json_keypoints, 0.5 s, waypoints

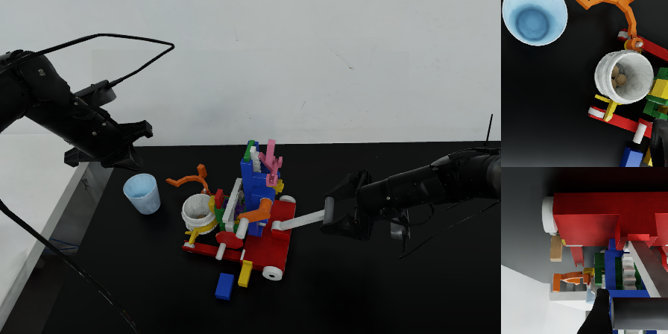R 359 -107 133, 19 74 -64, -97 25 0, 68. L 394 238 256, 31 -25 -92, 13 -94 30, 0. Camera 20 25 635, 68 3 -73, -1 -100 -4
{"right": {"points": [335.7, -196.1, 210.4, 401.1, -118.2, 133.1, 316.4, -96.1, 133.3]}, "left": {"points": [357.1, 268.1, 366.5, 395.3, 228.4, 259.5, 392.7, 247.2, 253.4]}}

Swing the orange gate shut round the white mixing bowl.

{"right": {"points": [332.7, -208.2, 210.9, 379.1, -126.3, 132.9, 334.0, -114.0, 132.9]}, "left": {"points": [356.9, 268.0, 366.5, 395.2, 228.3, 259.5, 392.6, 247.2, 253.4]}}
